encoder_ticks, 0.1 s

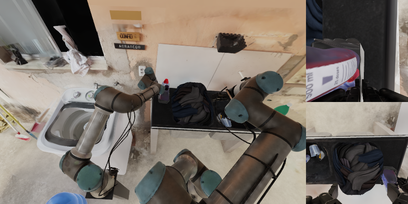R joints 44 -126 110 -94 -69 -42, 376 -369 518, 47 3 -88, 1 100 3, 88. L joints 63 -31 57 -125 -105 -30, 791 -36 90, 2 -31 -95, -2 95 -31, 7. Camera -104 -2 1078, 62 1 -78, 4 -100 2
2545,618,3305,977,1260,1574,88,2759,1690,2691,627,852,1707,7

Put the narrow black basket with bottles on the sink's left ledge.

2545,618,3305,977,1260,1574,88,2759,1690,2689,628,852,1707,2
